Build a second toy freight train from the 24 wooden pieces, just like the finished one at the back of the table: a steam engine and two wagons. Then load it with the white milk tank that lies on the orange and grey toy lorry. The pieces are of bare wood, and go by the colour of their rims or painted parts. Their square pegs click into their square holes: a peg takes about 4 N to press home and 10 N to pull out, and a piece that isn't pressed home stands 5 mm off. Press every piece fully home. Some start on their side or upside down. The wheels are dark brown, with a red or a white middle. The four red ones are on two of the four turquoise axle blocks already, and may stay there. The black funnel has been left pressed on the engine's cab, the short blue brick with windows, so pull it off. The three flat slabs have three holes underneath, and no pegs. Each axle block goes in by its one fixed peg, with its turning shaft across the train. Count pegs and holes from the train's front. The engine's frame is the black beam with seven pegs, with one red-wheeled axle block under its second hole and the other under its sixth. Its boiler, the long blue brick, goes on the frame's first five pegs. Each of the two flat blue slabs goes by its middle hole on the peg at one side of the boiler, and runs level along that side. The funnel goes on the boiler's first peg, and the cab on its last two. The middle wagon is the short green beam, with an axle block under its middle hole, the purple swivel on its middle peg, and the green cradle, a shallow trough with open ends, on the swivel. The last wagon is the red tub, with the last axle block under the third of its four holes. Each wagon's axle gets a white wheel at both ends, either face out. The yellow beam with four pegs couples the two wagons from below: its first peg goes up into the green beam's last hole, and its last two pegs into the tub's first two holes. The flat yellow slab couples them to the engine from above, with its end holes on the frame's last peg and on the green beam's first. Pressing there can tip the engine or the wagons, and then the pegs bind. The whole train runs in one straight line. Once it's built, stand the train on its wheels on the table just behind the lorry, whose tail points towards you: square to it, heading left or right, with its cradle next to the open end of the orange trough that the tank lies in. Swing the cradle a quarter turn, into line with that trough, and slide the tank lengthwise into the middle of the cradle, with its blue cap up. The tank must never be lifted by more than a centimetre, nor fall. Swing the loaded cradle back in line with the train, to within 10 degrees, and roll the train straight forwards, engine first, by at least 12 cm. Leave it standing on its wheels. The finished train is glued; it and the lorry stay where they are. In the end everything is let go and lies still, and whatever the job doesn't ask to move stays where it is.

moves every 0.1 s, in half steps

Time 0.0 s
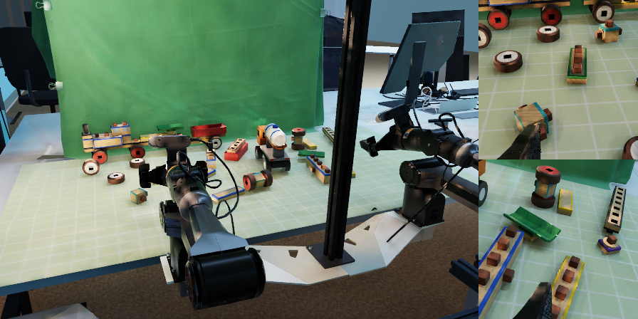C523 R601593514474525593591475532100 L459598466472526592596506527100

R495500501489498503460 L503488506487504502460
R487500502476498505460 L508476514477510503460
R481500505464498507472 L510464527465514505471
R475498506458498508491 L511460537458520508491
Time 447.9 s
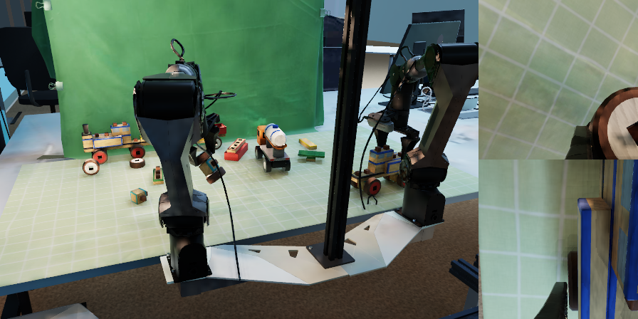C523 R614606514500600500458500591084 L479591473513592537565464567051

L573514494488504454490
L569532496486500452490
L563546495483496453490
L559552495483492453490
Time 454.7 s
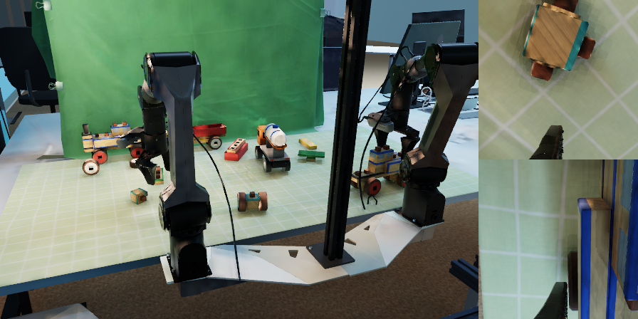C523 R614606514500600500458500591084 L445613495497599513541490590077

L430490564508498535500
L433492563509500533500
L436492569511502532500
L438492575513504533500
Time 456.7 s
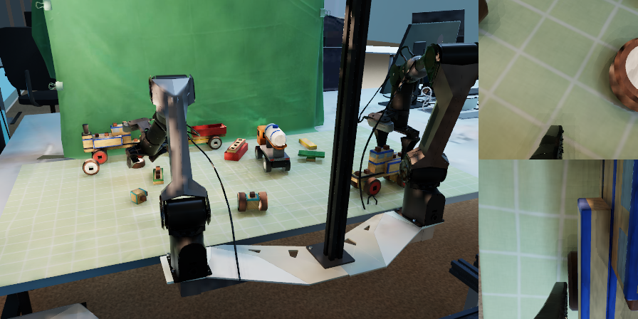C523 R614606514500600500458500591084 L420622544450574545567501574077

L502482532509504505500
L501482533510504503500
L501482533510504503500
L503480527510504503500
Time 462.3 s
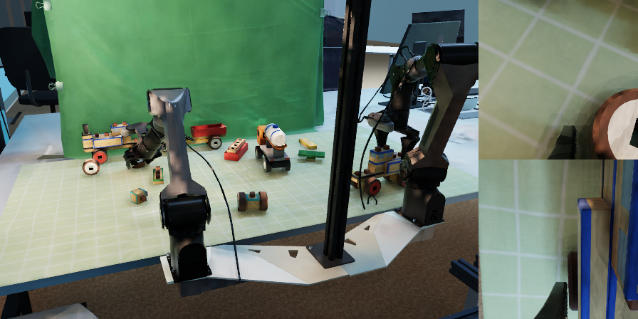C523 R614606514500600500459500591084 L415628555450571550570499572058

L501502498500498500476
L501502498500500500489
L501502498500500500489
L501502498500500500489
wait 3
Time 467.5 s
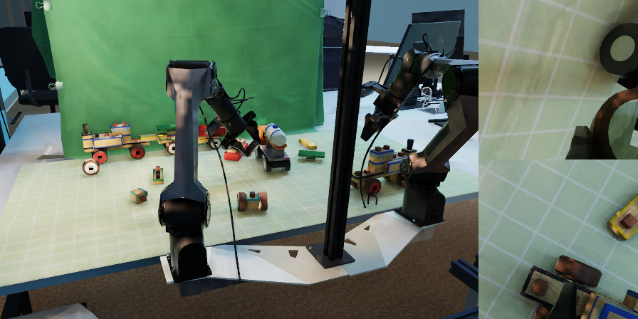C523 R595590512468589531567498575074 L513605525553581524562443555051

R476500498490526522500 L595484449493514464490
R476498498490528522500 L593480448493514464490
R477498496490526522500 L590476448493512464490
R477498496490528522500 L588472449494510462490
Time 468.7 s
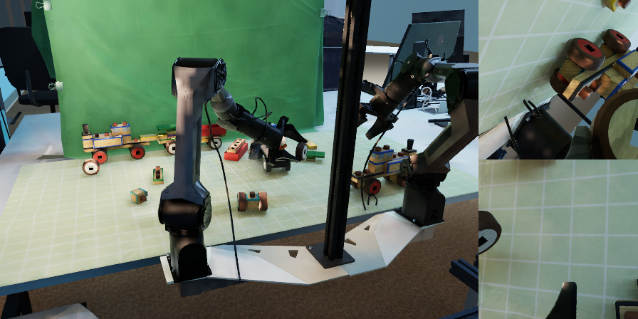C523 R585588509453583529586536536074 L546599504587547514529427562051

R479494497484528523500 L530472480500500479490
R477494496480532526500 L518476489503502488490
R480496498486524520500 L513478494503504490490
R481496496486522520500 L510480494502504492490
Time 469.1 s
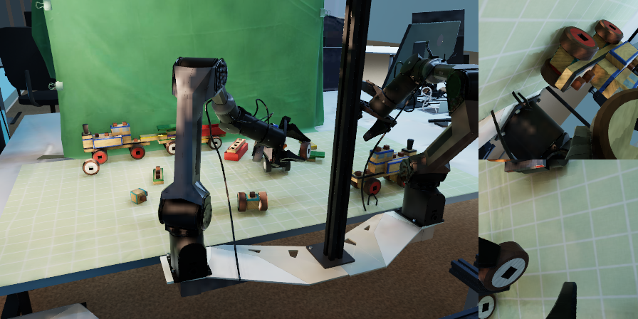C523 R583588508448580529585549519074 L548598503589543515525426562051

R481496496487522518500 L510480494502504492490
R483496497486522520500 L511480493502504492490
R481496496484524519500 L511480493502504492490
R480494498483524520500 L510480494502504492490
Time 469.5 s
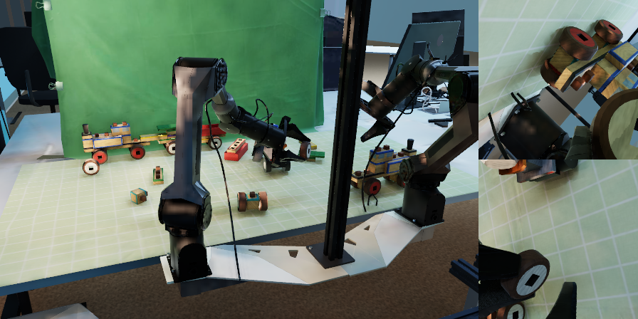C523 R580587507444577529582557505074 L548598503589543515525426562051

R482494499483524520500 L510480494502504492490
R488496500489516515500 L511480493502504492490
R493498500496508507500 L510480494502504492490
R496500502 L510480494502504492490
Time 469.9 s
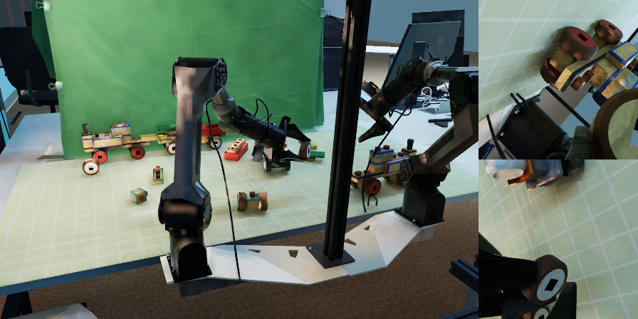C523 R578586507441576529578563494074 L548598503589543515525426562051

L511480493502504492490
L510480494502504492490
L511480493502504492490
L511480493502504492490
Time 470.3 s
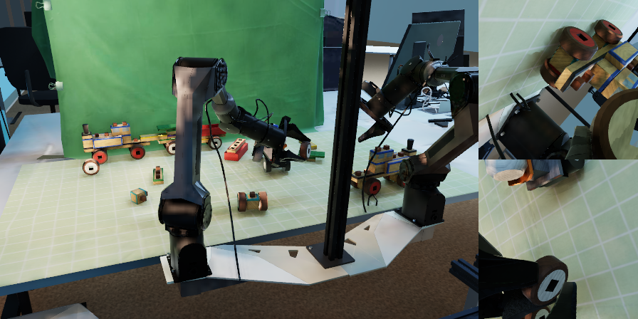C523 R578586507441575529578563494074 L548598503589543515525426562051

L511480493502504492490
L510480494502504492490
L510482494504504493490
L508484493503504495490
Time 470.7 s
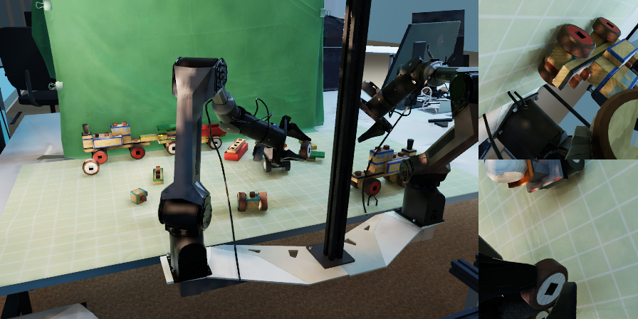C523 R578586507441575530578563494074 L548598503589542515525426562051

L507486495503504495490
L507486495503504495490
L507486495503504495490
L507486495501504494490
L507486495501502494490
L507488495
L506488497
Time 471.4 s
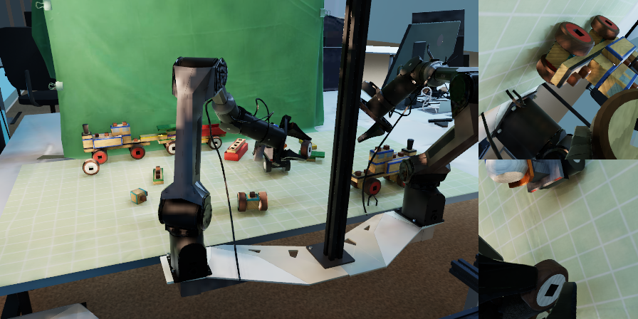C523 R578586507441575530577563494074 L548597503590542515524425562051

L506488497
L506488497
L506488497
L506488497
L505490496
L504492498
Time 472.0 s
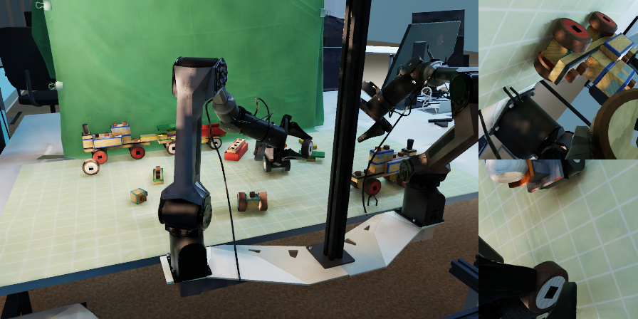C523 R578586507441575530577563494074 L549597502590540515524425562051

L503494499
hold
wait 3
R493496496491512508500
R485494494482522519500
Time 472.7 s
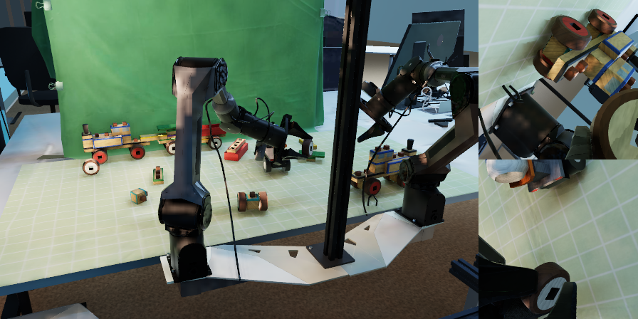C523 R578586507441575530577563493074 L549596502591540514524425561051

R479492492473530526500
R479490492469532529500
R479488492469532529500
R479488492468532528500
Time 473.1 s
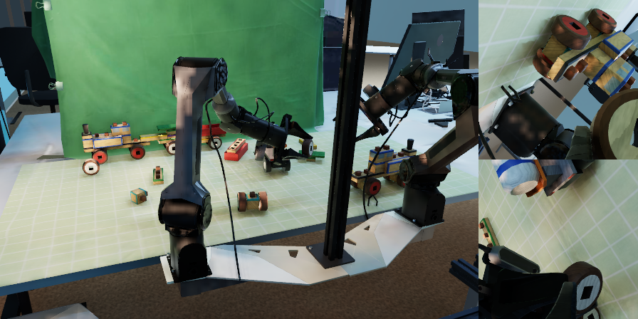C523 R574584505434570529562572468074 L549596502591540514523425561051

R479488492468532528500
R479488492465532528500
R481488493465532528500
R481486493465530528500
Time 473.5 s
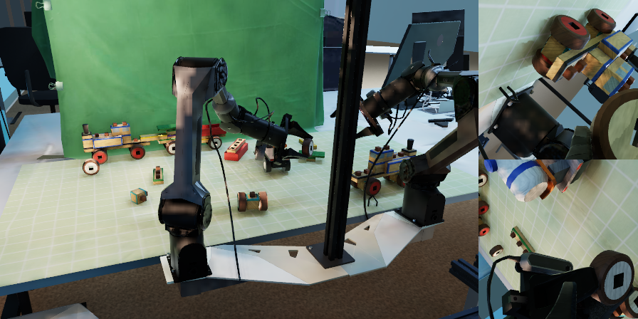C523 R571582504429564528543572445074 L549596502591540514523424561051

R481486493465530528500
R481486493465528528500
R482486492463528527500
R483486493463528527500
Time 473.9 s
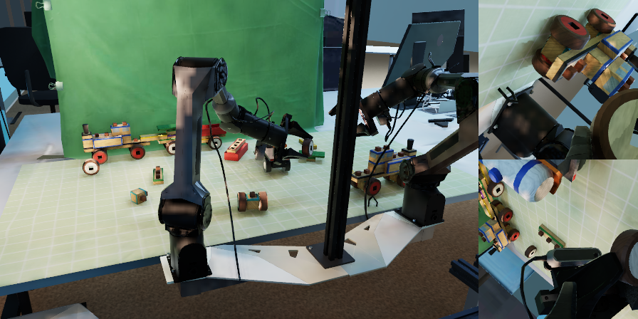C523 R568580503424559528523565427074 L549596502591540514523424561051

R483486493462526526500
R483486493462526526500
R483486493461524528500
R485486494461524528500
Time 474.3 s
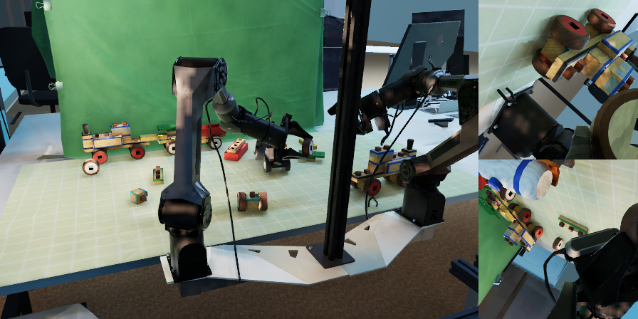C523 R565578502420553528503550413074 L549596502591540514523424561051

R485484494461524528500
R485484494459524527500
R486484492459522527500
R485484494459522527500
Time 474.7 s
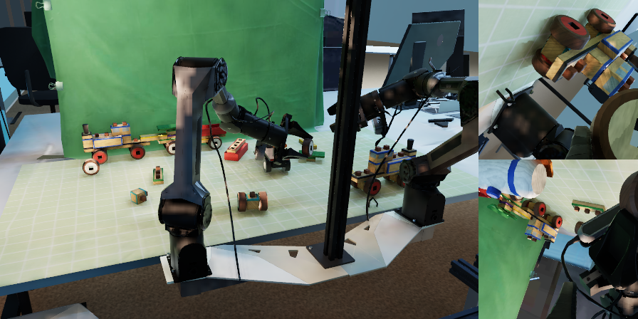C523 R563576501416547528485530406074 L549596502591540514523424561051

R488484493458520529500
R488484493456520528500
R488484493456520528500
R488484493456518528500
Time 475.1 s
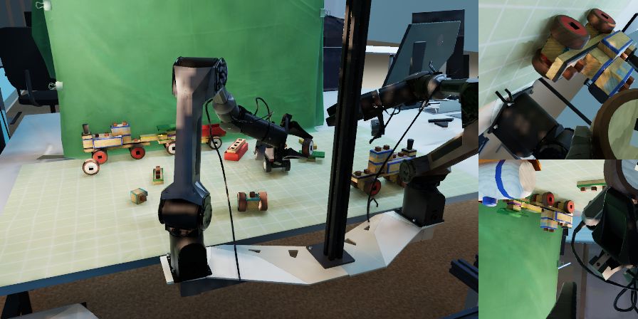C523 R561573501413540528472505404074 L549596502591540514523424561051

R489486496454518527500
R489490496453516526500
R489496498452514523500
R490502501450514522500
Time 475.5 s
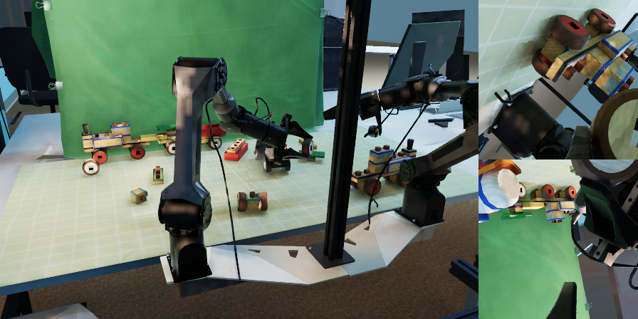C523 R560572500410534527465479409074 L549596502591540514523424561051

R491514504448512518500
R491524508444510516500
R491540511446506510500
R491552511443504506500
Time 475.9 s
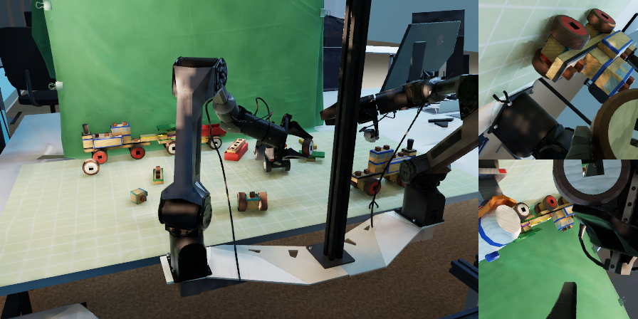C523 R559576502409535523462453421074 L549596502591540514523424561051

R492558507448500502500
R493554500456498500500
R495546497463496499500
R496536495471496502500
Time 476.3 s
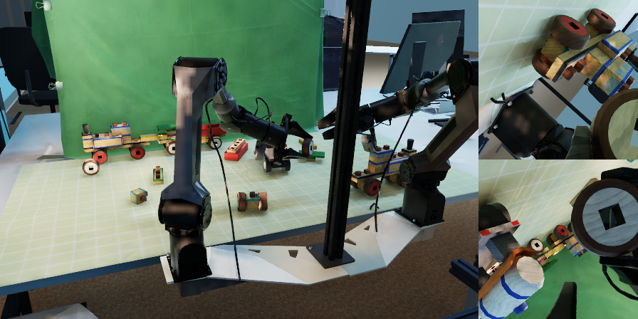C523 R558585503410540516460438433074 L549596502591540514523424561051

R495528493474496501500
R494522490478496501500
R494520490480496502500
R494520490480496502500
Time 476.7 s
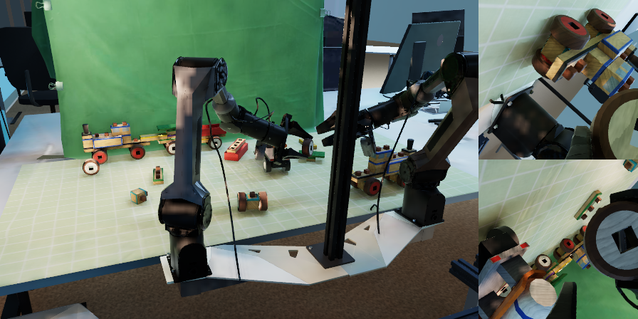C523 R558589503410542512460432438074 L549596502591540514523424561051

R496518491480496502500
R496516491483496502500
R495512488485496503500
R495506488489496503500
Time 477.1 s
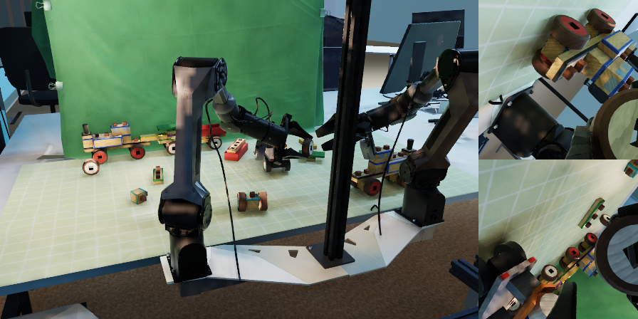C523 R558592503410543510460429442074 L549596502591540514523424561051

R497502489491496504500
R496500491494496503500
R496500491494496503500
R496498491494496503500
R496498491494496503500
R496498491494496503500
R498500492494496503500
R498498492494496503500
R496498491494496503500
R496498491494496503500
R496498491494496503500
R498498492494496503500
R483504493494496503500
R471510490493496505500
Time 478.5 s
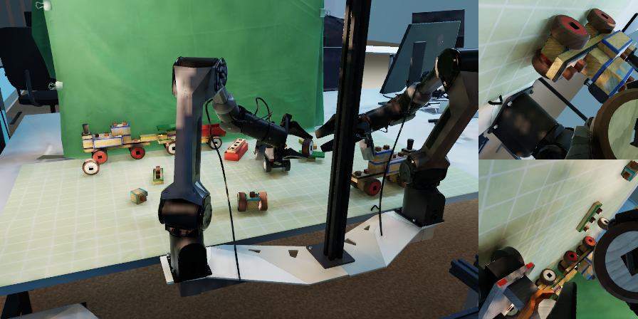C523 R556592502410543508461428443074 L549596502591540514523424561051

R467512493494496503500
R473514498494498503500
R477512500
R479510500
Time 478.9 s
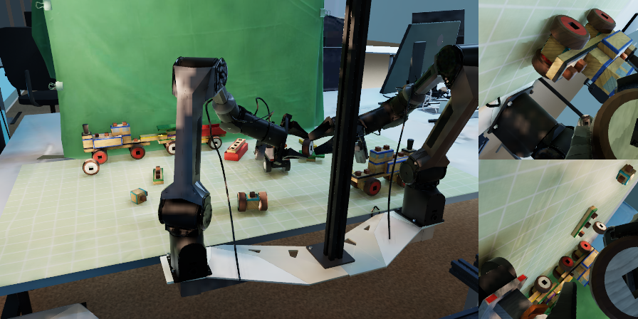C523 R552594502409542506463427443074 L549596502591540514523424561051

R482510499
R488508497
R487508499
R487508499
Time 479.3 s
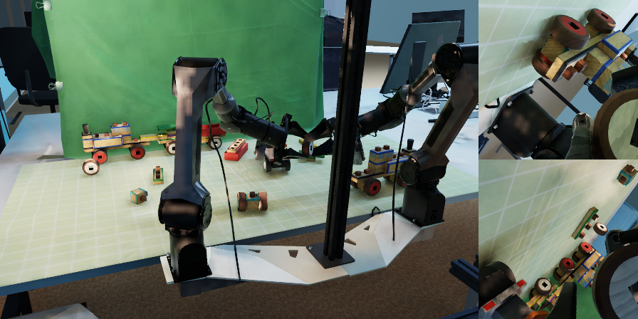C523 R550595502409542506463426444074 L549596502591540514523424561051

R488508497
R492506498
R496504500
R497504498
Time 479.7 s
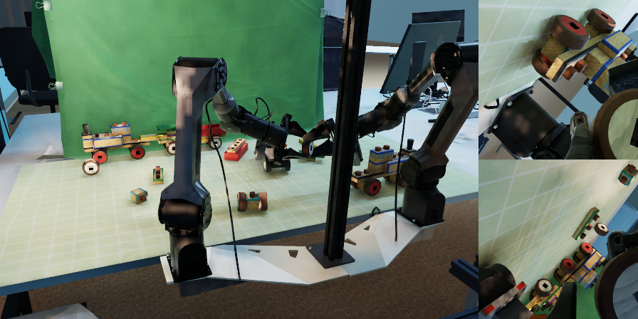C523 R549596502409542506462426444074 L549596502591540514523424561051

R498502496
hold
hold
hold
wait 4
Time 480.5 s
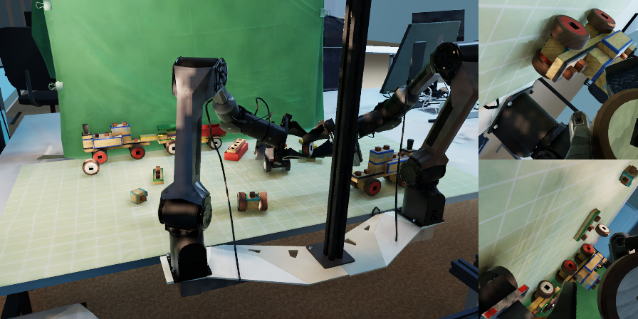C523 R549596502410542505462426445074 L549596502591540514523424561051

hold
hold
R499498497502500501465
R498498499502500501465
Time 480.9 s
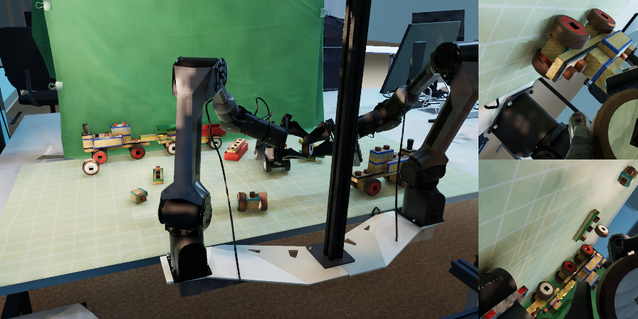C523 R549596502409542505462425445056 L549596502591540514523424561051

R500500500502500501479
R500498500502500501489
R500498500502500501490
R500498500502500501490
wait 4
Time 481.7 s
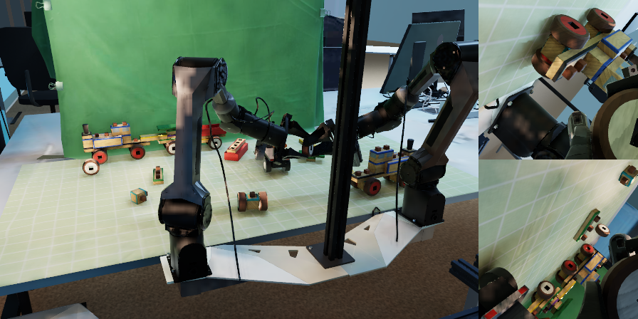C523 R549596502409542505462426445051 L549596502591540514523424561051

L500502500500500500522
L500502500500500500522
L500500500500500500515
hold
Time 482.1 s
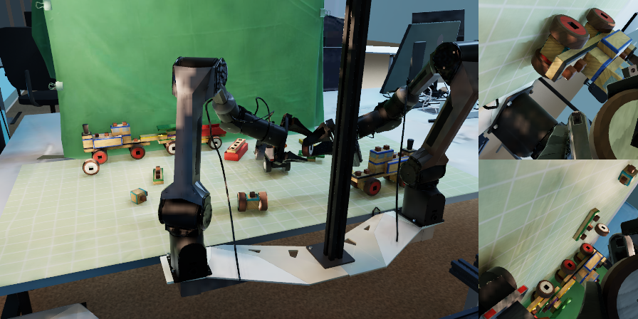C523 R549596502409542506462426445051 L549596502591540514523424561071

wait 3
L483496497
L470490496
L461486496
L465496493
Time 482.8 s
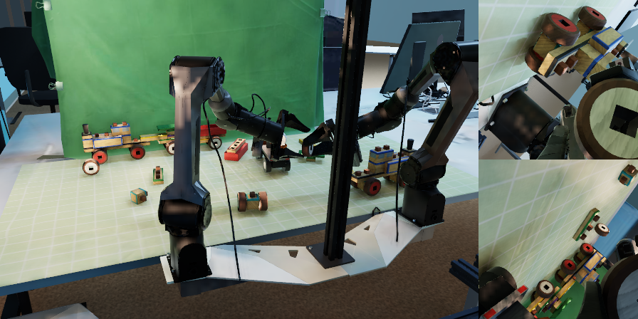C523 R549596502409542506462426445051 L546593503591538515522423559071

L469502489
L472504488495500504500
L475504488495500504500
L477504489
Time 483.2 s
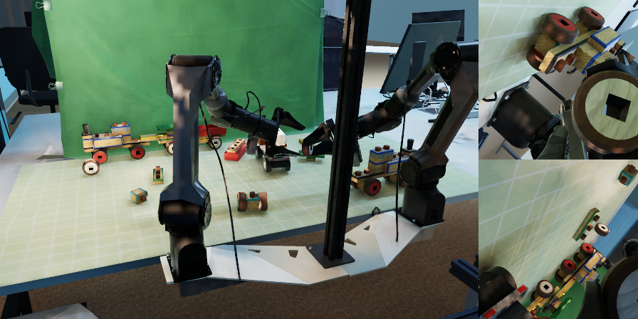C523 R549596502409542506462426445051 L543591502591539515523423559071

L477504489
L477504489
L477506489
L483508490
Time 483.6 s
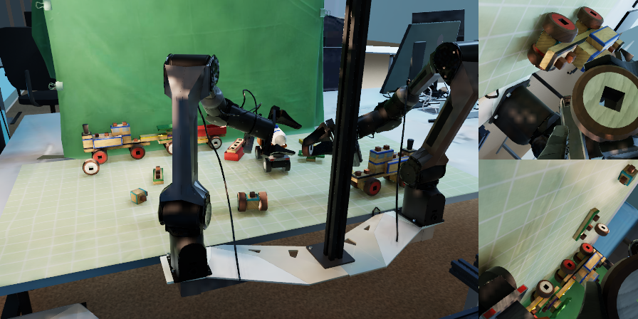C523 R549596502409542506462426445051 L540590502591539516523423559071

L489510491
L493510492
L493510492
L493510492
L492510493
L492512493
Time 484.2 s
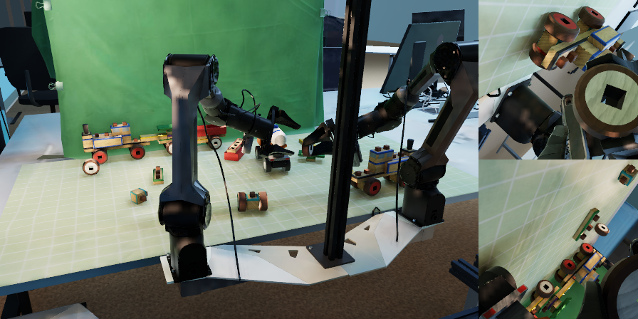C523 R549596502409542506462426445051 L540590501591539515523423560071

L494510494
L496508495
L496508495
L496508495
L496508495
L496508495
L496508495
L496506495
L497504498
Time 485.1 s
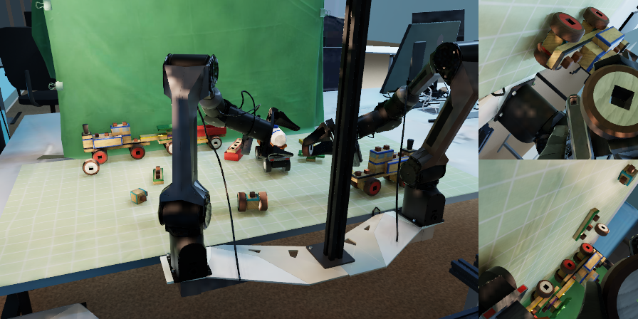C523 R549596502409542506462426445051 L539591501591540515524424561071

hold
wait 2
R493498500508492498490 L469500501507496508500
R487498499518482497490 L440500504513494517500
R487496502518482497490 L442500503513494517500
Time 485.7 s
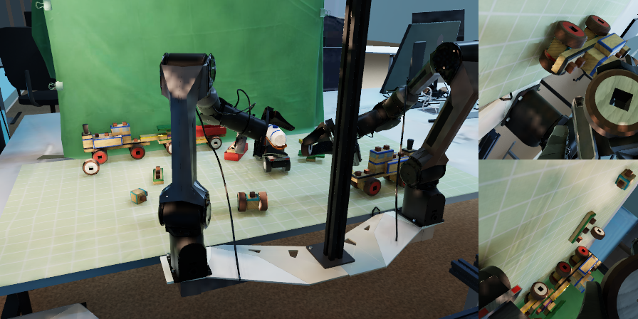C523 R548596502409542504464428440051 L534591501588543518526423559071

R485498503524480495490 L435502504516492521500
R483498502525478496490 L426504503517490526500
R482498503525478496490 L424506504517490526500
R483500506526478495490 L415508506518486529500
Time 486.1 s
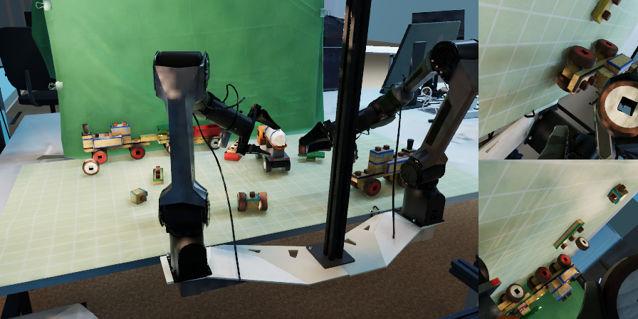C523 R545595502410543499471437428051 L523590500582551524533422553071

R481500505528476496490 L412508504519486532500
R484502504525478496490 L419508504518486529500
R481502505528476496490 L416508502517486531500
R481502505530474497490 L412508500517486531500
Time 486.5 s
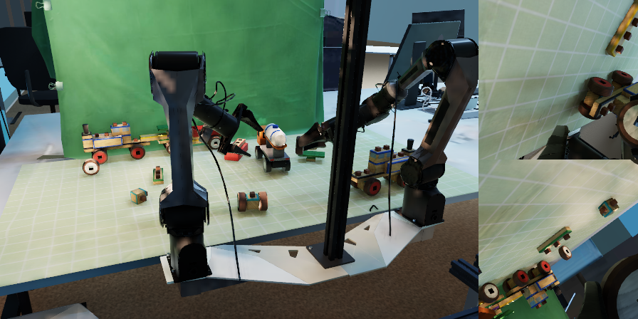C523 R542594502411545493480448417051 L510591499572561534541423549071

R482502503527476497490 L418508501517486531500
R482502503527476497490 L416506497516486532500
R480502502529476498490 L412506495515484534500
R482502503526478499490 L420506495514486531500
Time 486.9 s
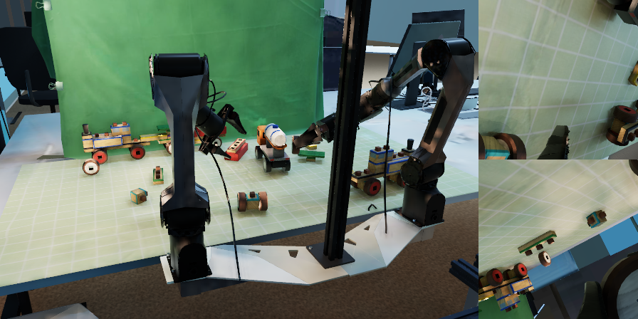C523 R540594502413547489491461409051 L497591496560569542550428547071

R481502505529476498490 L416506493514484531500
R479502504529474498490 L412504488513484533500
R481502505527476497490 L420504490512486530500
R481504505528476500490 L419502488513486533500
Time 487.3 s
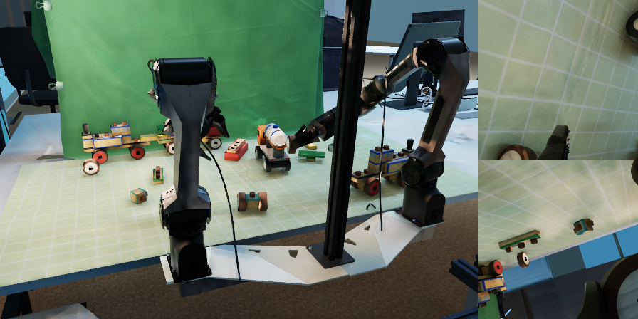C523 R537594502415549484503474404051 L485592493545574549558433547071

R479504504531474499490 L415502483511484537500
R482504503528476500490 L423500485510486534500
R480504502528476500490 L420498483510484534500
R477506503530474501490 L415498478509482536500
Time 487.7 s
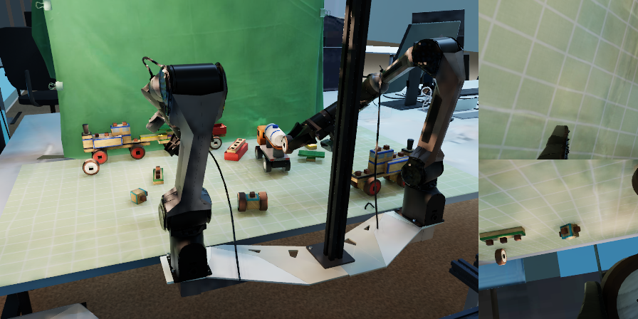C523 R534594501417552480516487402051 L474592489529579555565442549071

R479506504527478502490 L425496482510484531500
R478506506530476501490 L424496476508484535500
R478506506530474501490 L419494472508484537500
R480506507527478502490 L429492475507486532500
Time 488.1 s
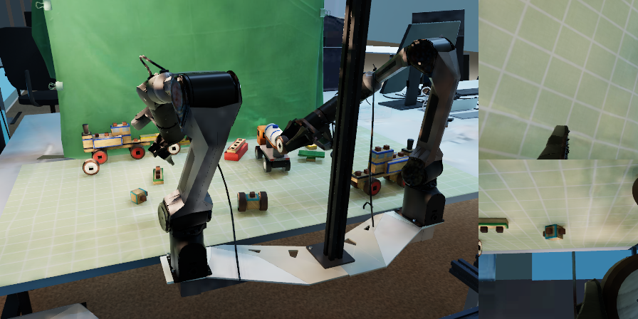C523 R531594501419554476529501404051 L463592483511581558569452554071

R480506507529476503490 L427490471506484534500
R477506503531474502490 L425488466506484538500
R479506504527476502490 L434490471506486534500
R479506504529476503490 L431488467503484534500
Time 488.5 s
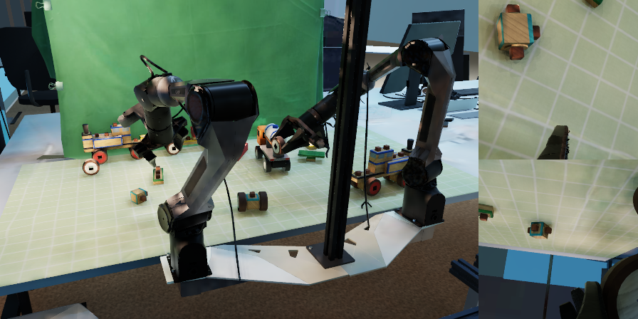C523 R528594500422556473541514410051 L453592477493581559572463559071

R476508505530474504490 L428486460501482538500
R479506504526476503490 L439484466502484532500
R478506506529474503490 L437482461502484536500
R476508505532472505490 L436480456502482536500
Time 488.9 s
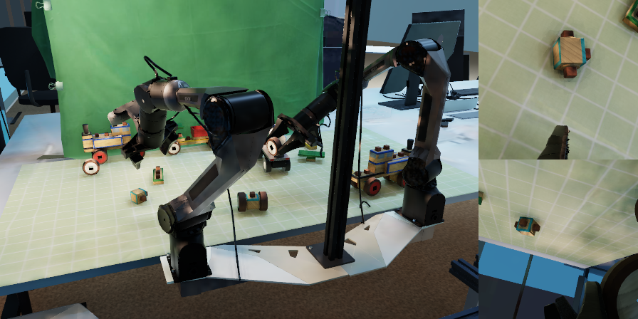C523 R525595500424558470552526419051 L445591469475579556571475566071

R479506504527476504490 L445482463502484532500
R477508503529474505490 L445480459499484534500
R475508504531472506490 L443476451498482538500
R477506503526478503490 L451478460500486532500
